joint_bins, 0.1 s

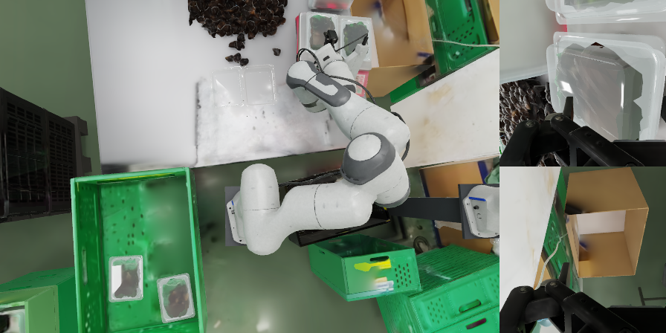R joints 3 -63 9 -161 4 126 7, 346 -446 395, 46 0 -89, 1 100 1, 88. L joints 94 -46 -121 -135 0 205 -138, 612 234 156, 80 -4 -59, -59 6 -80, 84. Camera 37 617 1165, 10 -9 -99, -1 -100 9

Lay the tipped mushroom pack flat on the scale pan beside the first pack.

128 128 128 128 128 128 128 255 118 138 136 121 131 121 132 246
